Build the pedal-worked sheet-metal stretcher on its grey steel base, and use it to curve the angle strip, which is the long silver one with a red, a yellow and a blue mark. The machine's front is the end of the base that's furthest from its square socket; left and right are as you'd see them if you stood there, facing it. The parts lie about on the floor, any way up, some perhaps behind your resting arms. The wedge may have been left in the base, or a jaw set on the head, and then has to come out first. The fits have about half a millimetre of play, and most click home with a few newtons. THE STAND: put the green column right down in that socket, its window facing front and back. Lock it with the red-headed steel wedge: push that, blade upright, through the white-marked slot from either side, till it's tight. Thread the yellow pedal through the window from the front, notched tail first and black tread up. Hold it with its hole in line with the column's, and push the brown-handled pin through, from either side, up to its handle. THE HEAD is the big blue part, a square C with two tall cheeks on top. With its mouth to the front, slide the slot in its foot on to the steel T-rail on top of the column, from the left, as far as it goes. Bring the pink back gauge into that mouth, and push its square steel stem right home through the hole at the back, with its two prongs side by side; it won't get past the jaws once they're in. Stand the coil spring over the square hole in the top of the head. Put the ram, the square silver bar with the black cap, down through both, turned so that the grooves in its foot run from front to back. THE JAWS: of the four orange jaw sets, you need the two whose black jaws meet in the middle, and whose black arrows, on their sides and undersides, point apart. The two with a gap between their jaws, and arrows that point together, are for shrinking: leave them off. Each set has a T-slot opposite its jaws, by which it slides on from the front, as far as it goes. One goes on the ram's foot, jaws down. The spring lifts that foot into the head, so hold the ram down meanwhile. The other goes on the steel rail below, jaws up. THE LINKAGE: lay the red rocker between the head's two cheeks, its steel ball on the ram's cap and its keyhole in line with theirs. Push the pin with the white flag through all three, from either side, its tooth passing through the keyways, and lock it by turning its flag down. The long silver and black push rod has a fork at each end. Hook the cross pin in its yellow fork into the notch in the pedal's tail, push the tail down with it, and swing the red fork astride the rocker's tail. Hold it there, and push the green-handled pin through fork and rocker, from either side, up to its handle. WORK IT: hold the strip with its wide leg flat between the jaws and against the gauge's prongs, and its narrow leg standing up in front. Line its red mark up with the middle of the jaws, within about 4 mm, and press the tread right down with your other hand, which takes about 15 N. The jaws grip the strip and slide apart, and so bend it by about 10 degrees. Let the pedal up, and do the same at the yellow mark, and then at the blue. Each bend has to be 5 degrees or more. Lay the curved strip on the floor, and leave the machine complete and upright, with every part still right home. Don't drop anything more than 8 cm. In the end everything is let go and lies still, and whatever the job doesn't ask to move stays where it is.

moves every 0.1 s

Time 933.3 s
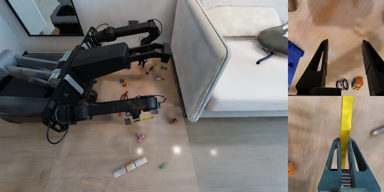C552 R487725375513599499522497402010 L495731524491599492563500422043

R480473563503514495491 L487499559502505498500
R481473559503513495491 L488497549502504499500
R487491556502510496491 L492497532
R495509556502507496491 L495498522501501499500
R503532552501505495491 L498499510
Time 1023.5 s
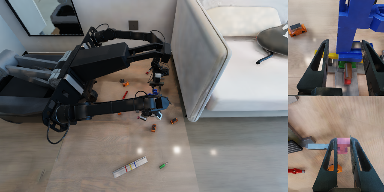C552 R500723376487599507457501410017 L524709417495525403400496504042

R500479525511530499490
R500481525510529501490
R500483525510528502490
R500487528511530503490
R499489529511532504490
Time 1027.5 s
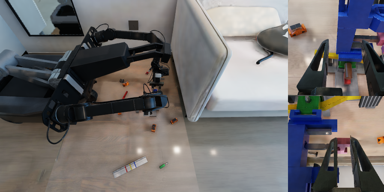C552 R505715405501587550400498505017 L524709417495525403400496504042

R507500500
R507500500
R500500500500500500490
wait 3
R505501498500501498490
R509502497500502497490
R508502499500502497490
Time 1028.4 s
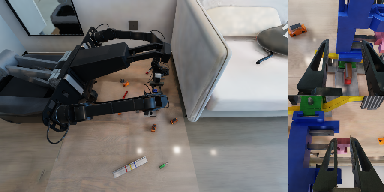C552 R506716404502587550400499506017 L524709417495525403400496504042

R505501501
R503500502
R502499502
R502498502
R502497501
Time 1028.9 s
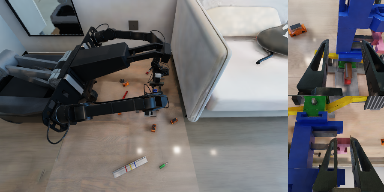C552 R507716404503587549400500507017 L524709417495525403400496504042

R501497500
R501496500
R501497499
R502498498
R502499498
R502500498
R502500500
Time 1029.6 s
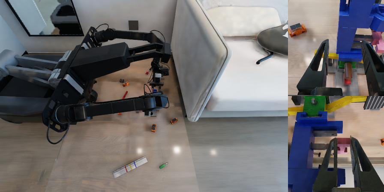C552 R507716404503587550400500507017 L524709417495525403400496504042

R502500501
R502499501
R501498501
R501498501
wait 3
R505499500
R508499499
R513499499
R516499499
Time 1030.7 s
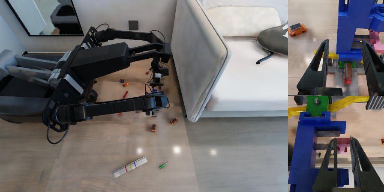C552 R509716404502587549400499506017 L524709417495525403400496504042

R517499500
R519499500
R519499500
R518499500
R516498501
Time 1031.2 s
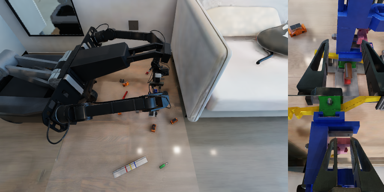C552 R514716403502587549400499506017 L524709417495525403400496504042

R514498500501502498490
R513498500501502497490
R514498500501502497490
R513498500501502497490
R511498500500502498490
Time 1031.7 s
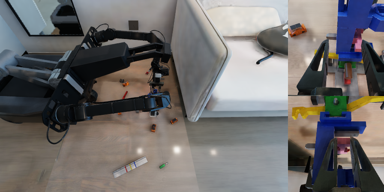C552 R516716403502587549400499506017 L524709417495525403400496504042

R509497500
R509498500501502498490
R509498499500502497490
R509498499500502497490
R509498500501502498490
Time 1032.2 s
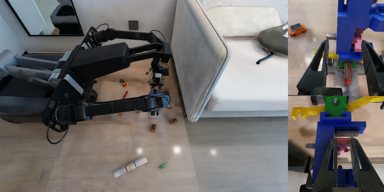C552 R516716403502587549400499506017 L524709417495525403400496504042

R509498499
R508498500
R506498501
R504498500
R503499500
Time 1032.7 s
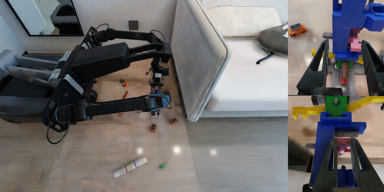C552 R517716403504587549400500507017 L524709417495525403400496504042

R502499500
R502499500
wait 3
R497500500
R495501499500499501490
R495501499499499501514
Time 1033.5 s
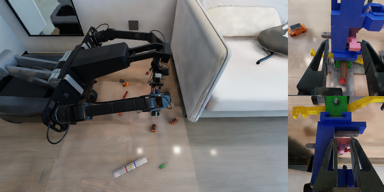C552 R518716403505587550400501508017 L524709417495525403400496504042

R496501499499499501512
R495502500499499501510
R490505501499498503500
R490505501499498503500
R490505501499498503500
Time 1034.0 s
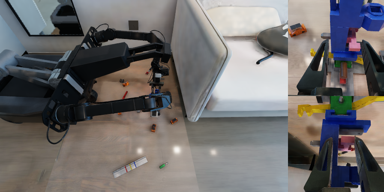C552 R520715403506586550400502508028 L524709417495525403400496504042

R490501498499498502500
R490496496499498502500
R491487491
R492480487
R490483488499498503500
